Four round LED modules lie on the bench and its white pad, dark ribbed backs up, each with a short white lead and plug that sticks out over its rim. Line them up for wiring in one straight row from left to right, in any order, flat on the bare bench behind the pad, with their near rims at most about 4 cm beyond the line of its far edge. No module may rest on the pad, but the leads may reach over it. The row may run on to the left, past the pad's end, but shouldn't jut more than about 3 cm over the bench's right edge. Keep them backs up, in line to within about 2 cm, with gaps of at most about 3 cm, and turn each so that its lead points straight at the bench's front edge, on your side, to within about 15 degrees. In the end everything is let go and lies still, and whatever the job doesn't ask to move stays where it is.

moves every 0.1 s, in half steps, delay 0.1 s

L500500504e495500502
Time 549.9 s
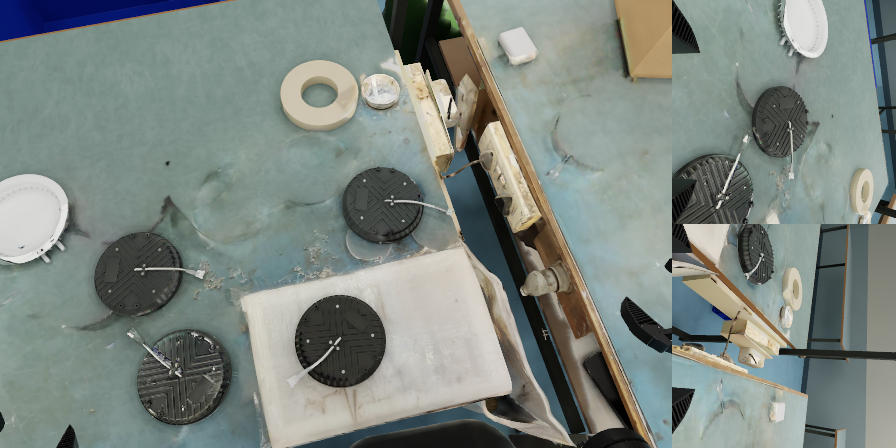C569 R615691302443527577581501559094e611704186 L404695255512559580599501484095e438684142

L507498515501506498500e485498507
L515498533503514499500e468496518
L522496549503522497500e453494527
L531498561501526496500e439490537
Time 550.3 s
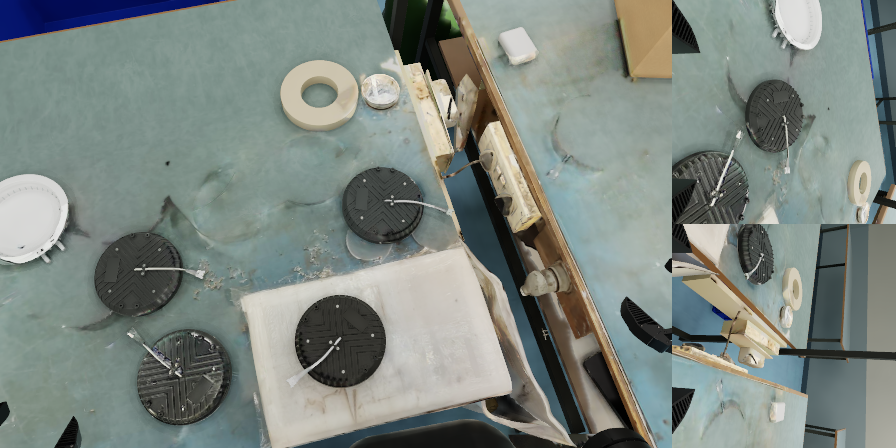C569 R615691302443527577581501559094e611704186 L406694260520558579597500476095e432683145

L537498572501530496500e429484546
L546502577501534498500e424478555
L551506579496536499500e420470566
L557512577494538500500e418460576
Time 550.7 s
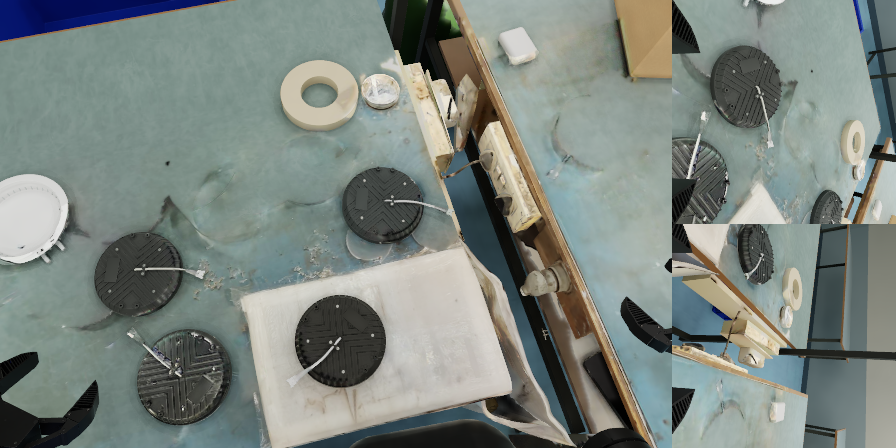C569 R615691302443527577581501559094e611704186 L415694275538558572589499454095e417678156

L557518575491540501500e420450583
L556526568487540501500e426440590
L552534560483538506500e434432597
L540540552481534512500e444424598
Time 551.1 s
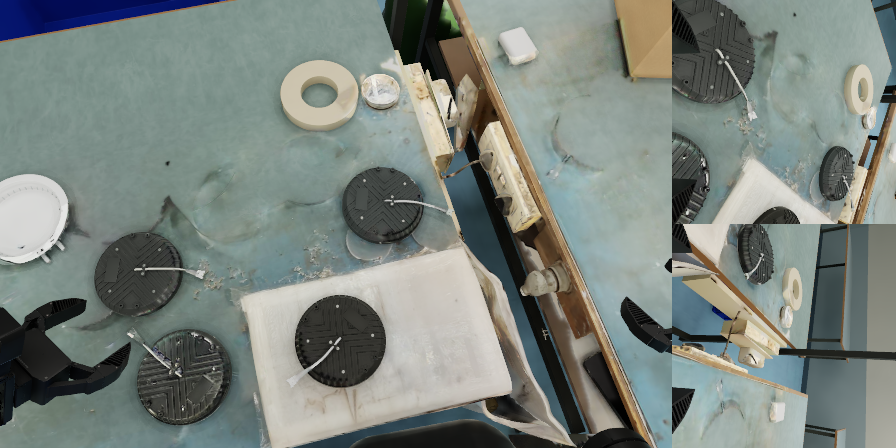C569 R615691302443527577581501559094e611704186 L427699290554565554573496431095e403666174

L529544543479530516500e456414599
L513548535478528519500e468408597
L495548526476524523500e482406594
L476548519478520526500e494406590
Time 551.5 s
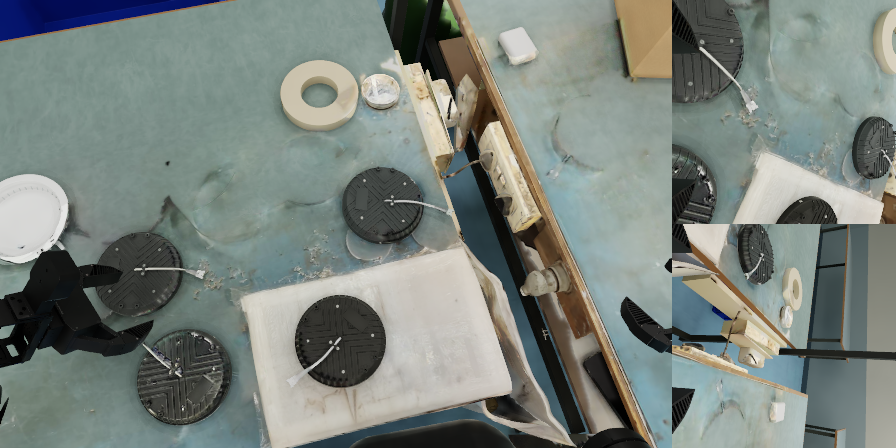C569 R615691302443527577581501559094e611704186 L430707297553578532558493419095e396648193

L458538514479516528500e506404581
L434524511481510533500e517402575
L426512510483508534500e524408567
L421502506485506533500e529418558
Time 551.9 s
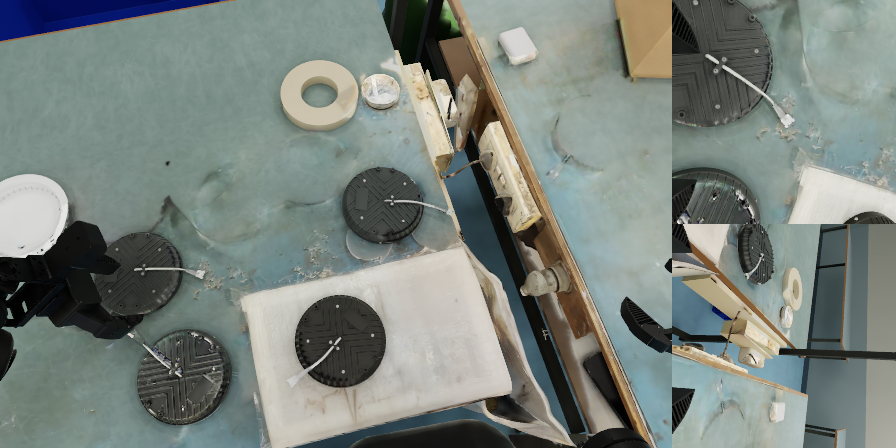C569 R615691302443527577581501559094e611704186 L420713300537591516551494414095e398630209

L419490506488504532500e532426551
L421482506489502530500e535434543
L430478506492502527500e533444536
L441476503494502521500e527456525
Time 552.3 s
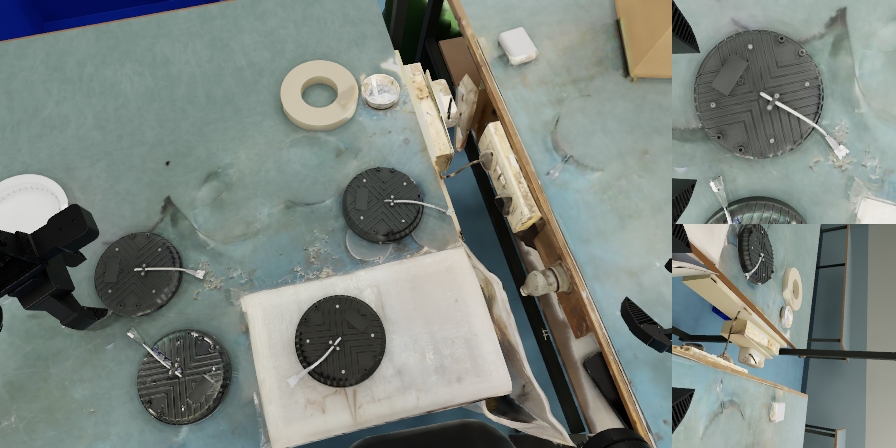C569 R615691302443527577581501559094e611704186 L405710301518598508550498413095e404617218

L454480502496500516500e522470517
L471486502498500510500e514482509
L489494500e505492504
L496498500
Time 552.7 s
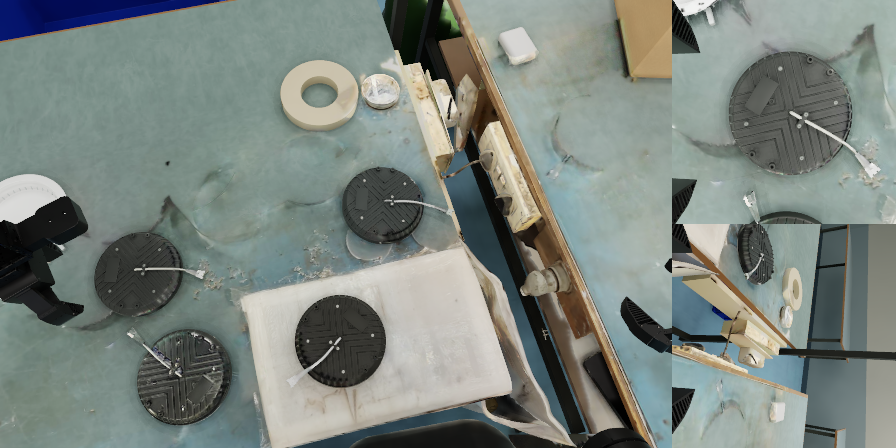C569 R615691302443527577581501559094e611704186 L399707302511599506550500413095e407612220

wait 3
R502498501e502498501
R505496504e511496500
R507490509501500496500e521490501
R514484514502500494500e532482501
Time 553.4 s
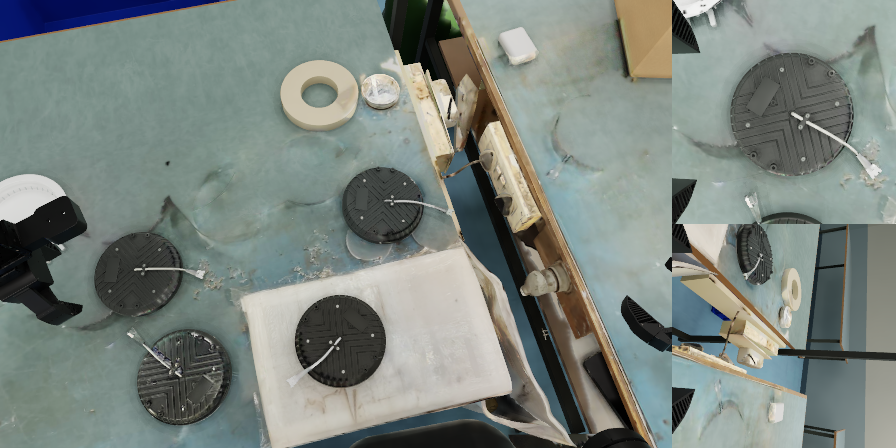C569 R616690303443527577581501559094e614703187 L399707302510599506550500413095e407611220

R517478517503498493500e544476504
R519474522503498493500e551470506
R517466528504498491500e559462509
R517460534504496491500e565456514
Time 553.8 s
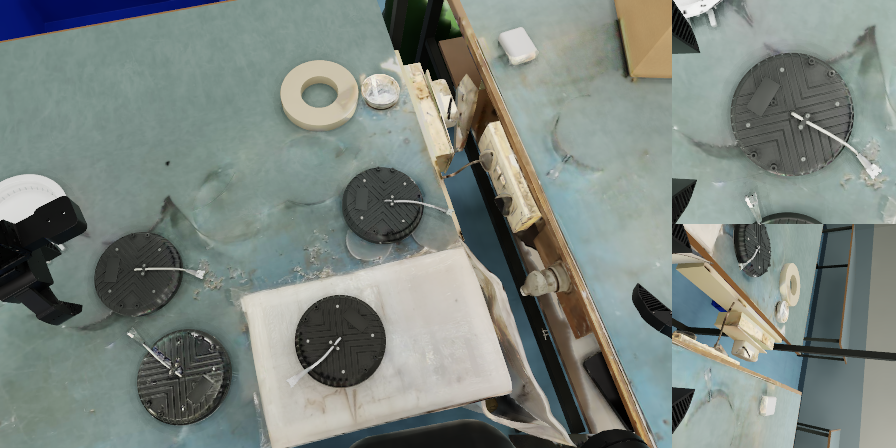C569 R619684308443528577580495560094e623697188 L399707302510599506550500413095e407611220

R513452539505496491500e570448520
R510446547505496491500e570442524
R502442552505494491500e573434534
R493436559507494492500e572428542
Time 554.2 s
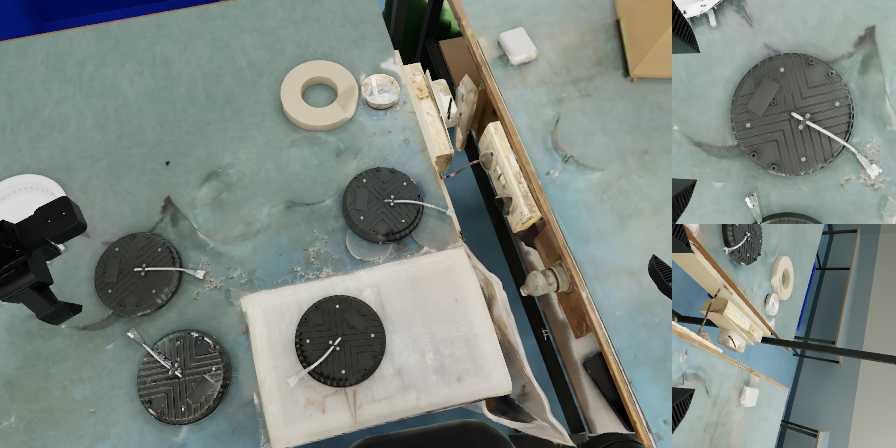C569 R620673317442528576577488563094e637685194 L399707302510599506550500413095e407611220

R482434566507492494500e568424551
R468430573505492498500e566418563
R453428579506492500500e558416573
R437430581506490502500e549416585
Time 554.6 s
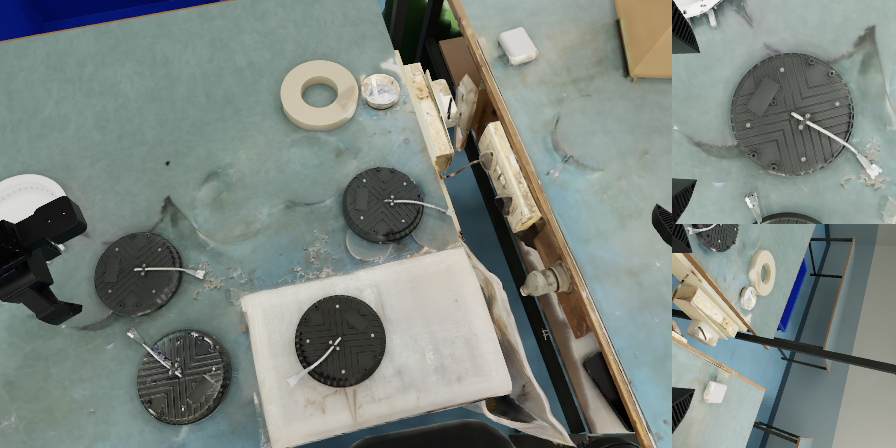C569 R613658332438525575573483566094e650670207 L399707302510599506550500413095e407611220

R423434584502490505500e539416596
R409438588499490508500e528418607
R392444588498488512500e515424614
R378452586497490514500e501432622
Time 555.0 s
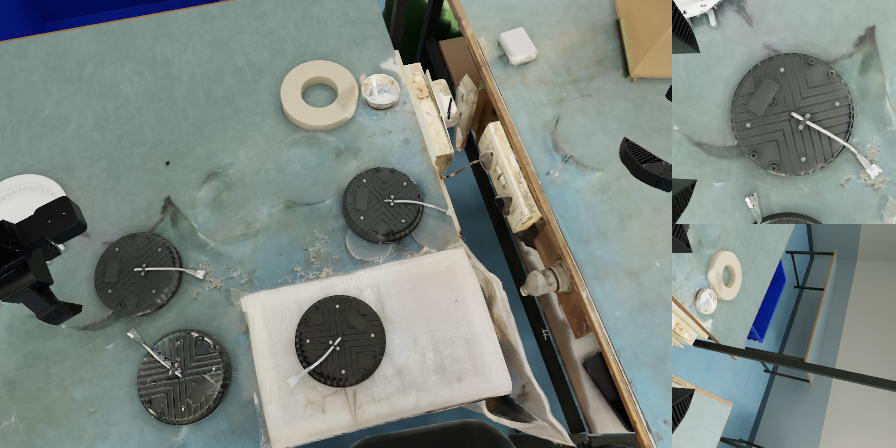C569 R594644350431519570569488572094e656654227 L399707302510599506550500413095e407611220

R364462583492490516500e487440625
R351472578489490519500e472450631
R344484574485492522500e458462629
R337500565478494524500e446474627
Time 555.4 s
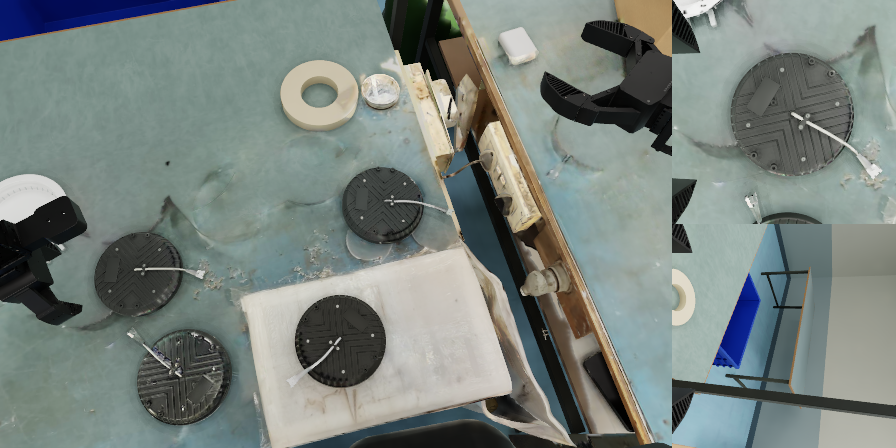C569 R564637366424513564565503576094e651644253 L399707302510599506550500413095e407611220

R330518556474494522500e432488624
R326528543470496523500e421500618
R325540533466498523500e412510610
R325550517462496522500e403520598
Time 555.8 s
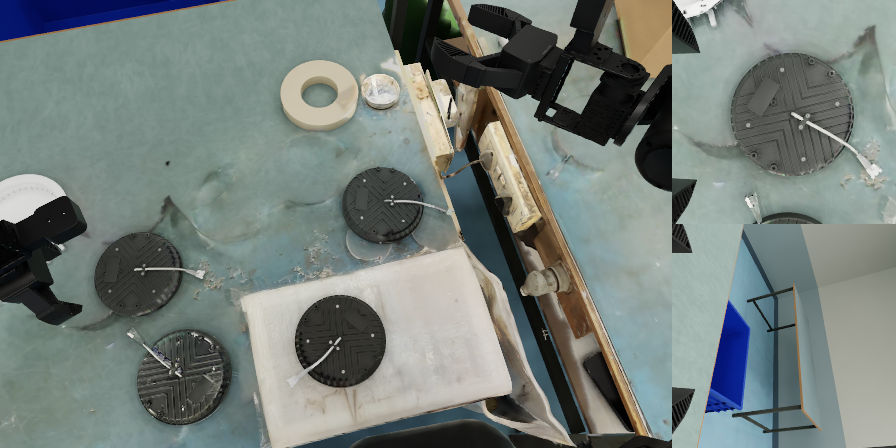C569 R529642375421513559560530574094e636642277 L399707302510599506550500413095e407611220

R325562505458498521500e396530589
R330572492457500518500e393538575
R334580476454498515500e391542564
R339586461451498511500e389546550
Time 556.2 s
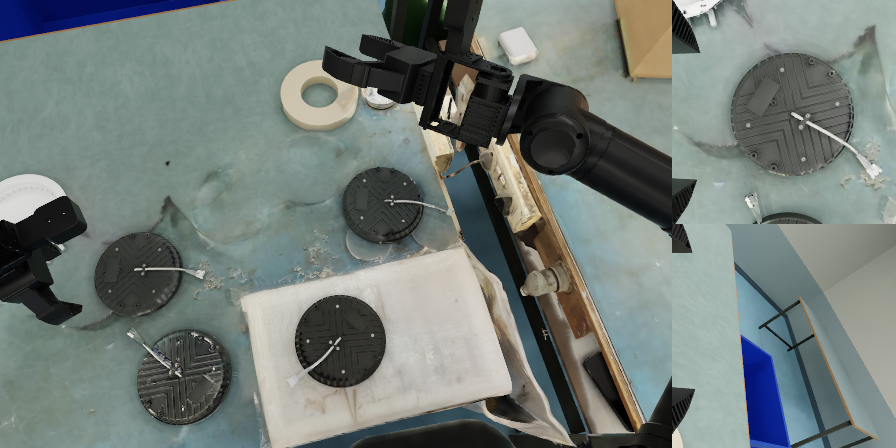C569 R493656374418521553554559560094e615649293 L399707302510599506550500413095e407611220

R346586449450498509500e390550538
R354586432448498506500e392550526
R366584424449498504500e398548515
R376578415452496501500e404546505
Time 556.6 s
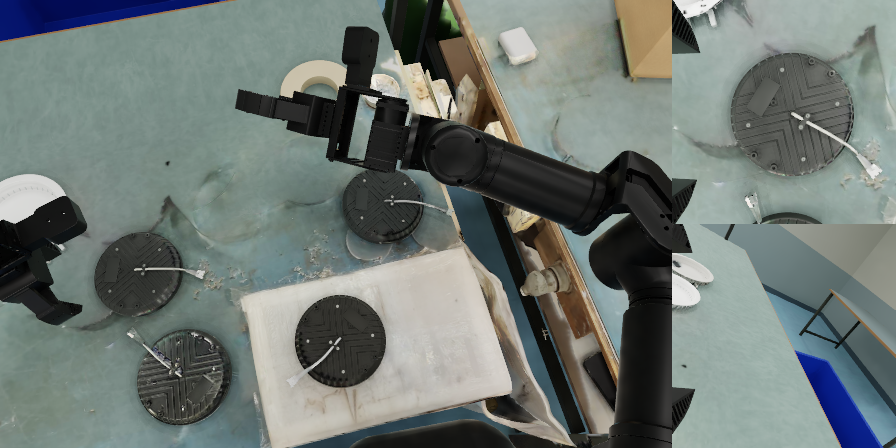C569 R463673360416535542550579535094e593658299 L399707302510599506550500413095e407611220

R389572409455494500500e411544499
R401564405458494499500e417540492
R415556408460494498500e428536488
R425546410465494497500e435532486
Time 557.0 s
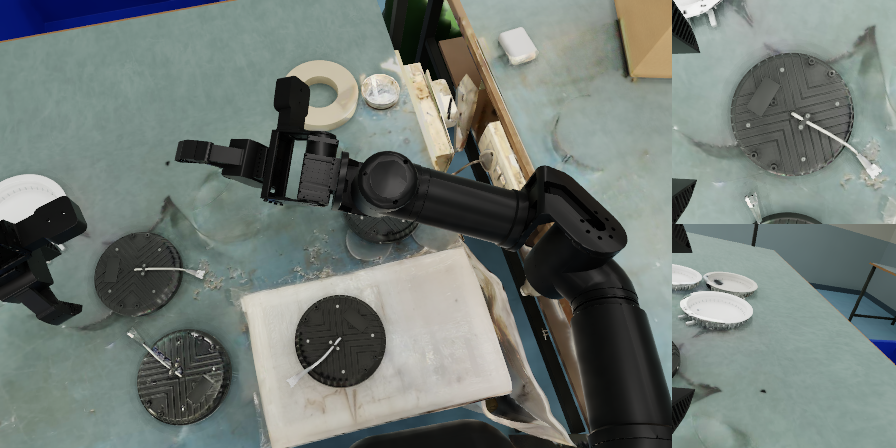C569 R443687341415546525550586511094e576666298 L399707302510599506550500413095e407611220

R439538419469494497500e444526485
R448530427474494496500e452522484
R462522443480496497500e463516486
R472514460485498499500e474512490
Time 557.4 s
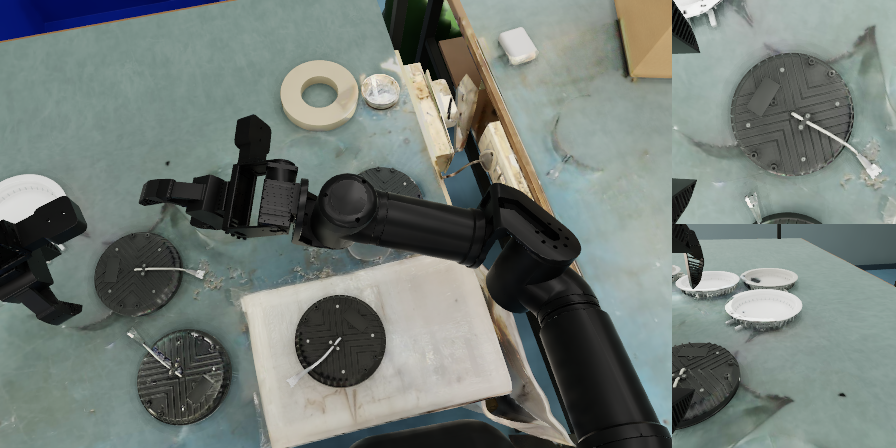C569 R432693326415552512552585497094e567670296 L399707302510599506550500413095e407611220

R485508477490500498500e485506494
R495504492e494502498
hold
hold
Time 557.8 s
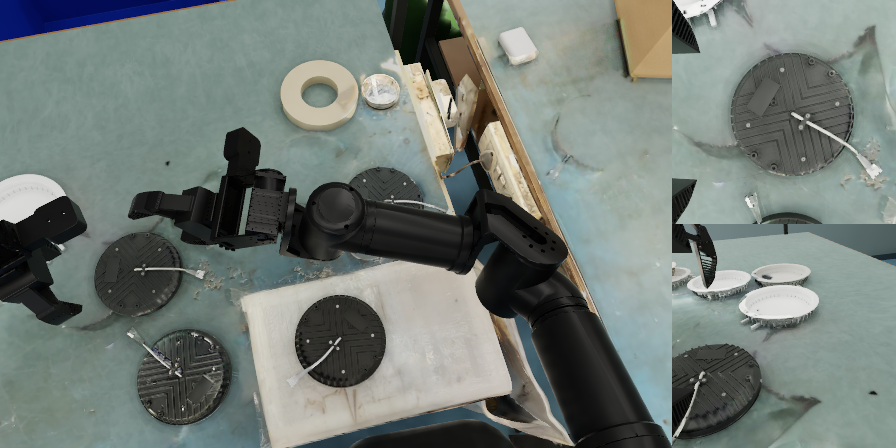C569 R430694323416553510553585494094e564671295 L399707302510599506550500413095e407611221

hold
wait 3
R499512502500500500467 L502512501500498500500
R501524503500500500467 L502524501
R501532503500500500472 L505532498
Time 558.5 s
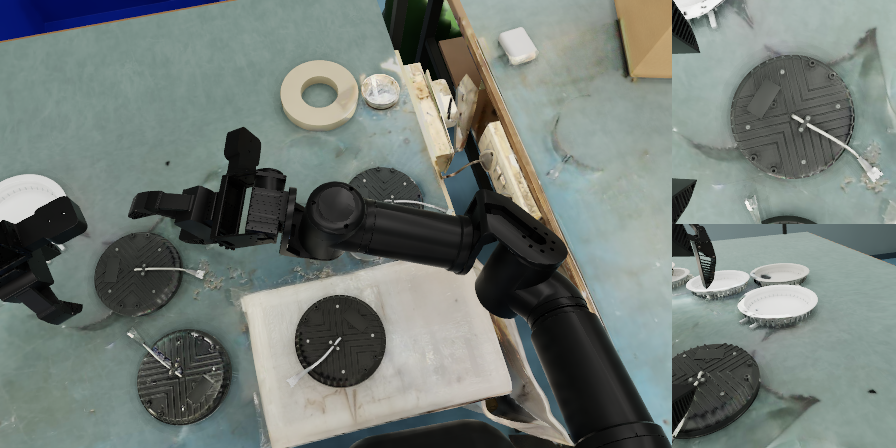C569 R430696323416553510552585493076e564672295 L398709302510599507550501414095e407612221

R501534503500498500485 L507532498499498497500
R502534505e504496501 L507532498
R502534505e503494503 L504532500499496497500
R504532506 L504530500
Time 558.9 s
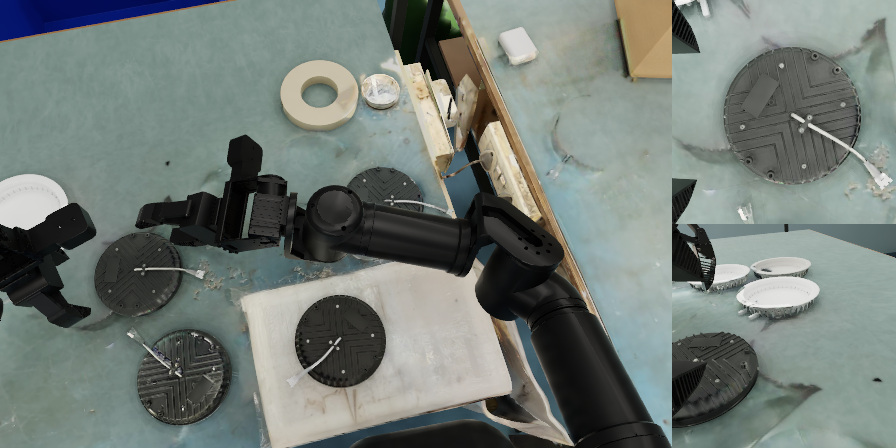C569 R430702323415553509552585494062e564673294 L399715302510599506551500414095e406614223

R504532506 L504530500
R502532505 L504530500500496500500
R503534503 L504532500
R503534503 L506532500
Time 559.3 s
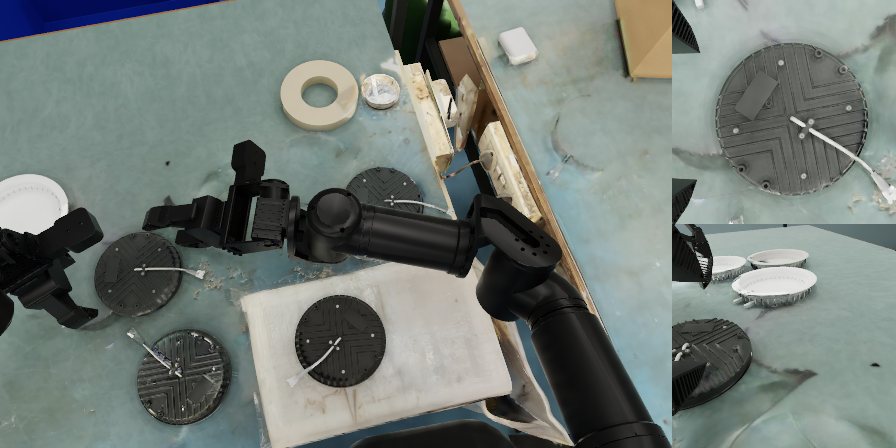C569 R430708325416553510552585493062e564674294 L399721302510599507553501415095e406617225

R500534500 L507532498
R501534503 L506530500501496498500
R500532500e498498499 L504530500
R500532500e499498502 L503530499
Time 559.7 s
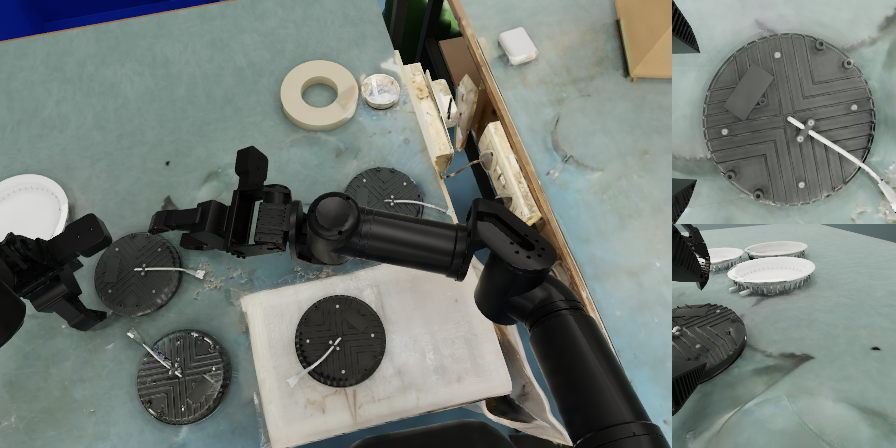C569 R430714325415553509552585493062e563675293 L400727302510599507554501416095e406619227

R500528500 L503528499
R500524500 L503526499
R501522498 L503522499
R501516496 L503514499
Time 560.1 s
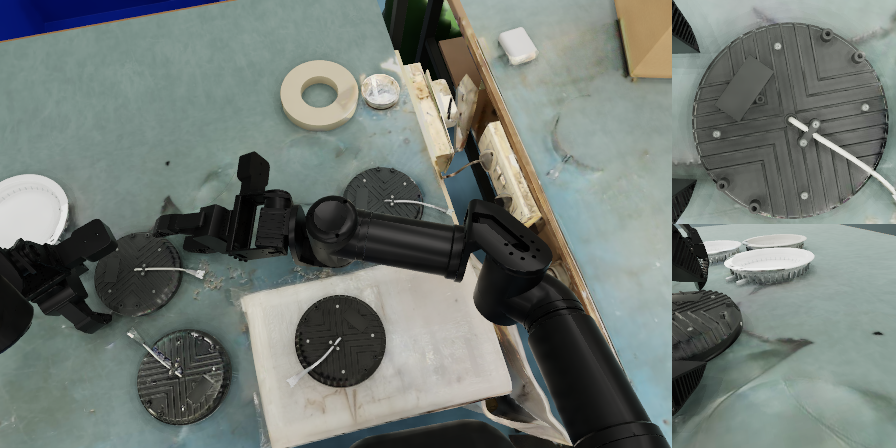C569 R430719326416553510552585493062e563675293 L400732302510599507554500416095e405621228

R501508498 L502506501
R493508495 L507506505
R489510494 L512508507
R490510492 L512506507
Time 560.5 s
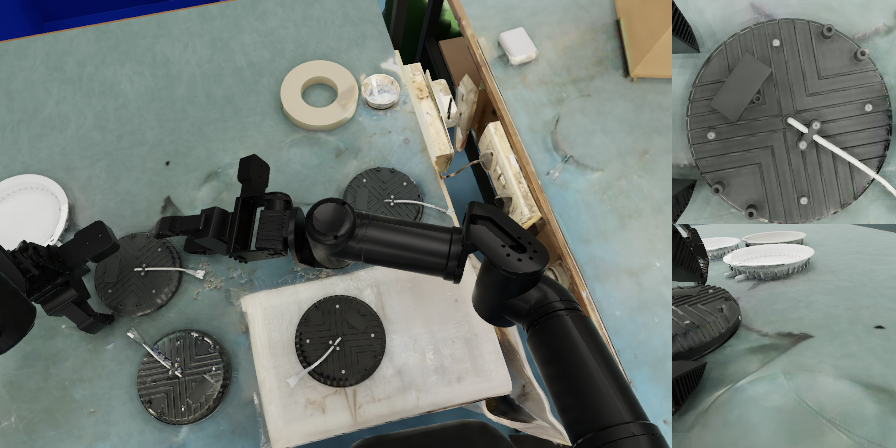C569 R429720325416553510552585493062e562676292 L401733303510599507555500416095e405622229

R493506495 L511502506
R493504495 L507502505
R491500495 L509500505
R491496495 L511498506
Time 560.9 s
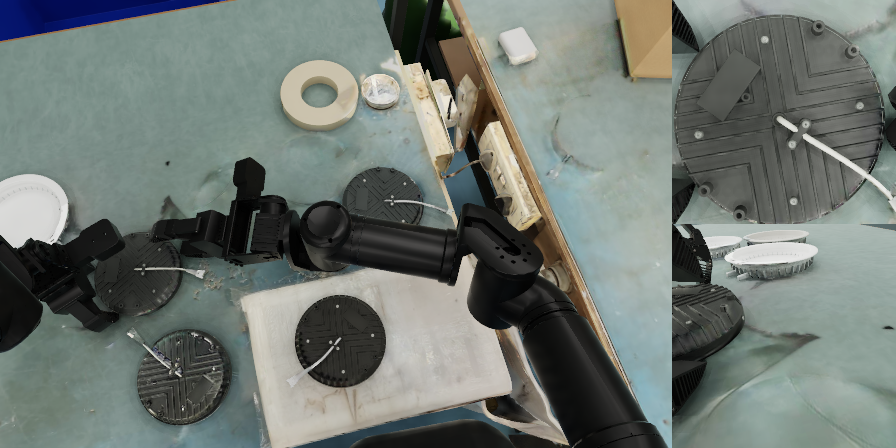C569 R428720324416553510552585493062e560676292 L402734303510599507555500416095e406622230

R491494495 L512496507
R491494490 L514496508
R489492489 L516496508
R488492487e495488502 L518496509
